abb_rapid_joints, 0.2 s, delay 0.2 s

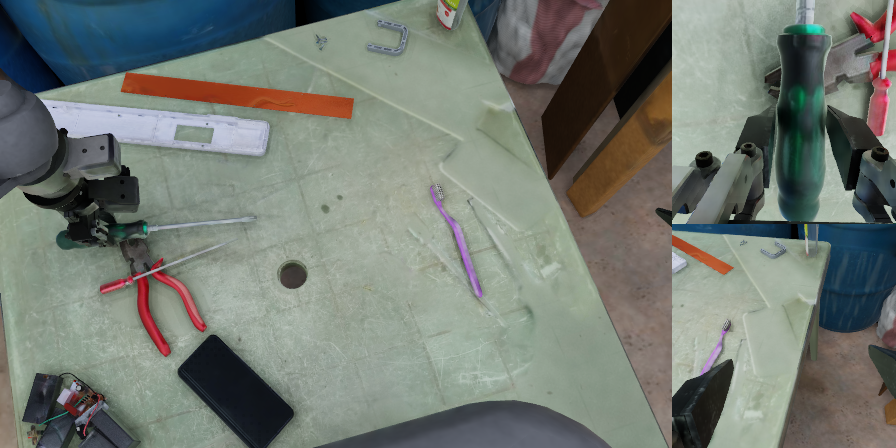R joints -137 53 113 123 54 -31 -49, 294 -453 243, 75 30 -60, 38 -93 2, 88. L joints 137 45 -87 -91 -28 27 59, 483 246 50, -1 -5 -100, -100 10 0, 32. Camera 103 8 916, 34 -8 -94, -24 -97 0
T_ROB_R: MoveAbsJ [-137.5,53.2,112.6,123.2,54.4,-30.9,-48.8], vmax, fine, tool0;
T_ROB_R: g_MoveTo 88.2;
T_ROB_L: MoveAbsJ [137.5,44.9,-86.8,-90.7,-28.3,27.4,59.2], vmax, fine, tool0;
T_ROB_L: g_MoveTo 31.9;

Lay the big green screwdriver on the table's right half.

T_ROB_L: MoveAbsJ [131.9,45.0,-84.9,-91.8,-30.7,27.4,61.2], vmax, fine, tool0;
T_ROB_L: g_MoveTo 0.0;
